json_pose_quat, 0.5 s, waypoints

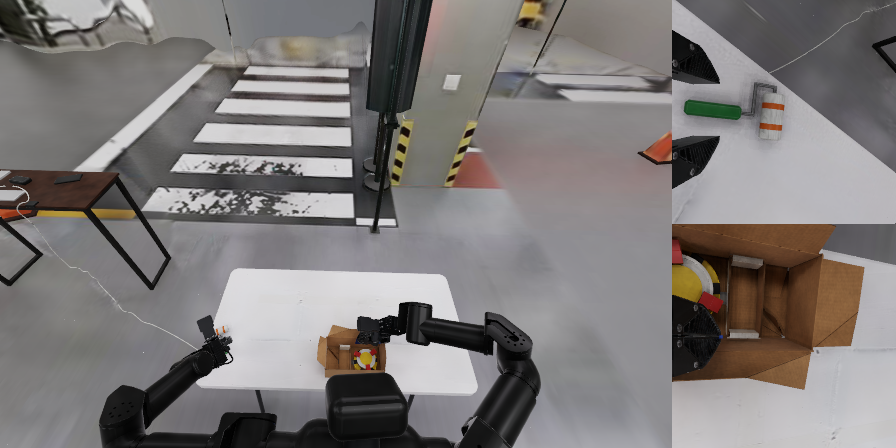R 417 -52 157, 13 47 -88, 99 3 16, 3. L 404 539 87, 44 29 -85, 55 -84 0, 50. Camera -52 58 1299, 70 1 -71, 3 -100 2
{"right": {"position": [0.417, -0.052, 0.157], "rotation": [0.116, -0.660, -0.708, -0.221], "gripper": 0.003}, "left": {"position": [0.404, 0.539, 0.087], "rotation": [0.080, -0.921, -0.276, -0.264], "gripper": 0.050}}

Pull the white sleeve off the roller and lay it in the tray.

{"right": {"position": [0.416, -0.053, 0.113], "rotation": [0.114, -0.662, -0.706, -0.223], "gripper": 0.000}, "left": {"position": [0.403, 0.538, 0.086], "rotation": [0.080, -0.921, -0.278, -0.262]}}
